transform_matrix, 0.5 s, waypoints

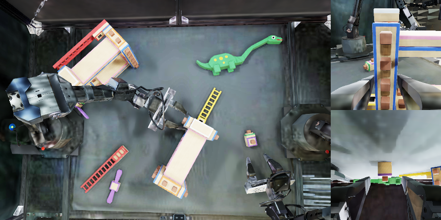R -93 -272 50, 84 18 -52, -19 98 2, 53. L 30 -24 112, -47 -88 -3, -88 47 1, 31. Camera -6 5 862, 10 6 -99, 0 -100 -6
right matrix: -0.512 -0.194 0.837 -0.093 -0.081 0.981 0.178 -0.272 -0.855 0.023 -0.518 0.050; gripper: 0.053
left matrix: -0.003 -0.885 -0.466 0.030 -0.027 0.466 -0.884 -0.024 1.000 0.010 -0.025 0.112; gripper: 0.031

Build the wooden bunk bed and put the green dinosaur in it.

right matrix: -0.486 -0.194 0.852 -0.036 -0.092 0.981 0.171 -0.263 -0.869 0.005 -0.494 0.017; gripper: 0.054
left matrix: -0.008 -0.884 -0.468 0.029 -0.041 0.467 -0.883 -0.023 0.999 0.012 -0.040 0.109; gripper: 0.000
